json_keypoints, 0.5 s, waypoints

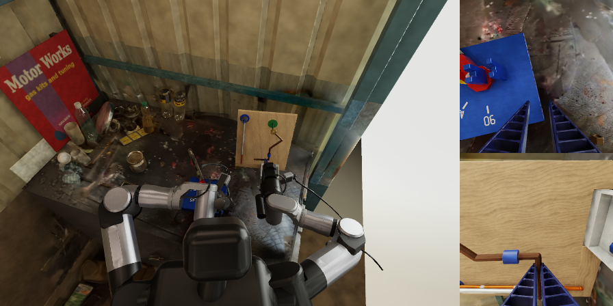R 566 -255 128, 97 -12 -19, -19 0 -98, 7. L 387 -46 99, 50 -23 -84, -44 -90 -2, 26. Camera -115 -40 1040, 63 -4 -78, -6 -100 0
{"right": {"points": [449.5, -240.4, 150.9, 568.9, -255.3, 141.4, 563.7, -255.3, 114.7]}, "left": {"points": [326.8, -18.7, 199.2, 376.4, -66.8, 98.4, 397.0, -25.3, 99.4]}}

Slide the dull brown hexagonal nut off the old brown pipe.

{"right": {"points": [462.5, -236.7, 151.3, 580.5, -255.3, 136.0, 576.3, -255.1, 116.5]}, "left": {"points": [327.1, -18.8, 199.4, 376.4, -66.6, 98.4, 397.0, -25.4, 99.4]}}
